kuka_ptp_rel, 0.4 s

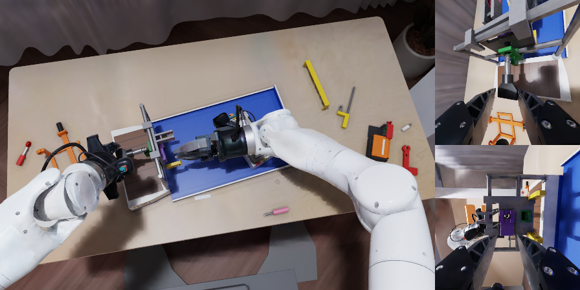R joints -26 -66 -20 -52 132 43 56, 440 67 142, -4 100 -1, 0 -1 -100, 38. L joints 9 -18 11 -115 -21 36 -26, 456 218 149, 51 -21 -83, -86 -14 -49, 35. Camera 172 15 999, 31 -4 -95, -14 -99 0

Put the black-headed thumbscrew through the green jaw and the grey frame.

R: GRIP(37.0)
L: PTP_REL {A1 0.13, A2 -0.75, A3 -0.11, A4 -0.12, A5 -0.36, A6 0.78, A7 0.51}
L: GRIP(0.0)
